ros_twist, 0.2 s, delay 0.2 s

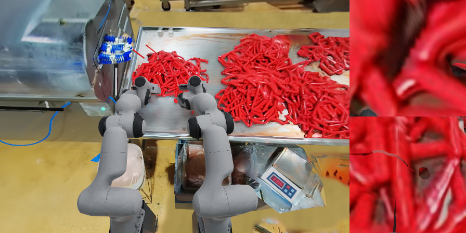R 830 -158 33, 50 -2 -87, -1 -100 2, 0. L 818 170 14, 42 -4 -91, -11 -99 -1, 78. Camera -149 -47 1242, 52 2 -85, 0 -100 -2

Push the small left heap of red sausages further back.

right_twist: {linear: {x: 0.005, y: 0.001, z: 0.015}, angular: {x: 0.02, y: 0.01, z: 0.00}}
right_gripper: {position: 0.000}
left_twist: {linear: {x: 0.004, y: -0.003, z: 0.015}, angular: {x: -0.01, y: 0.02, z: 0.02}}
left_gripper: {position: 0.078}
